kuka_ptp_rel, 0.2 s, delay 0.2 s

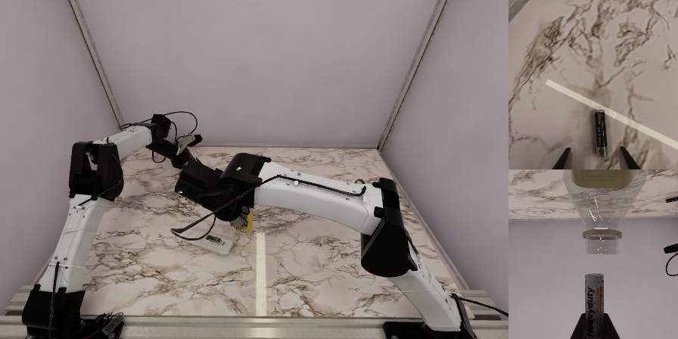R joints 73 135 136 -73 62 -113, 292 30 223, 89 -12 -45, 12 99 -3, 13. L joints -7 152 135 -48 36 48, 579 241 39, 29 -62 -73, -89 -45 3, 36. Camera -160 8 636, 76 -1 -65, 0 -100 2

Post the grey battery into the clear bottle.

R: PTP_REL {A1 -0.06, A2 0.15, A3 0.12, A4 0.14, A5 -0.02, A6 -0.13}
R: GRIP(0.0)
L: PTP_REL {A1 -0.08, A2 -0.06, A3 0.06, A4 0.00, A5 -0.02, A6 -0.09}
L: GRIP(36.4)
